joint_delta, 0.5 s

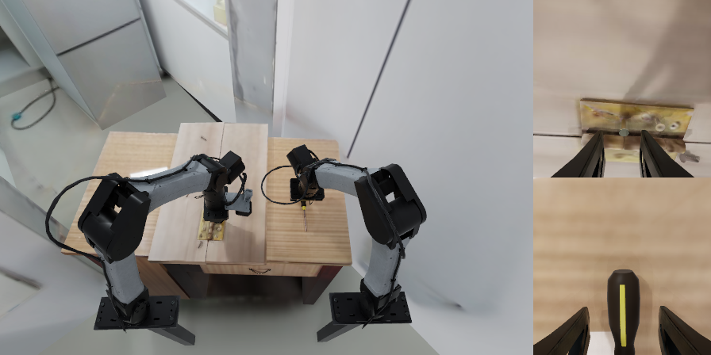R joints 27 109 64 -30 8 26, 352 -159 28, 30 0 -96, 0 -100 0, 54. L joints -38 106 72 -57 0 50, 258 109 66, 0 1 -100, -100 -4 0, 29. Camera -151 -6 913, 54 -3 -84, -2 -100 2

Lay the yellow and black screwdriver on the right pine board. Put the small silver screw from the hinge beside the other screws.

R500510488522499500499 L500507475532501493500
